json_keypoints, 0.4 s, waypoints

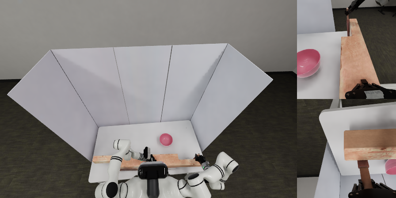R 266 -454 205, 78 -2 -63, 2 100 0, 24. L 253 -53 157, -2 -71 -70, -100 2 0, 0. Camera -77 34 1421, 66 -4 -75, -5 -100 1
{"right": {"points": [173.2, -452.1, 281.0, 265.9, -475.9, 205.3, 266.8, -432.2, 205.2]}, "left": {"points": [255.2, 32.1, 241.6, 243.2, -52.8, 157.0, 263.2, -53.2, 157.0]}}

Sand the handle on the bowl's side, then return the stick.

{"right": {"points": [174.2, -428.2, 281.0, 266.4, -440.9, 204.5, 267.0, -420.9, 204.5]}, "left": {"points": [255.3, 34.0, 240.4, 243.2, -50.1, 155.1, 263.2, -50.6, 155.1]}}
